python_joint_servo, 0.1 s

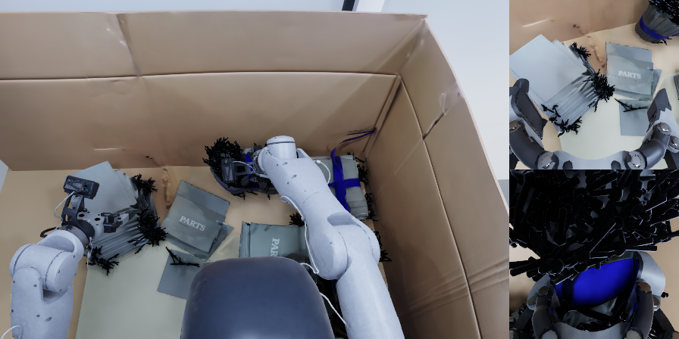R joints -167 100 109 -29 -3 -39 3, 653 -12 173, 38 32 -87, 90 8 42, 79. L joints 80 -52 -111 -124 38 -5 -75, 459 350 336, 78 -20 -59, -25 -97 0, 121. Camera 78 -6 1226, 47 -1 -88, -3 -100 0
right.servo_j([-2.918, 1.743, 1.911, -0.505, -0.047, -0.683, 0.054])
right.gripper.move(0.079)
left.servo_j([1.393, -0.913, -1.929, -2.171, 0.657, -0.083, -1.314])
left.gripper.move(0.121)

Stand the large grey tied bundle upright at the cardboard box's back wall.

right.servo_j([-2.918, 1.743, 1.911, -0.506, -0.046, -0.683, 0.054])
right.gripper.move(0.048)
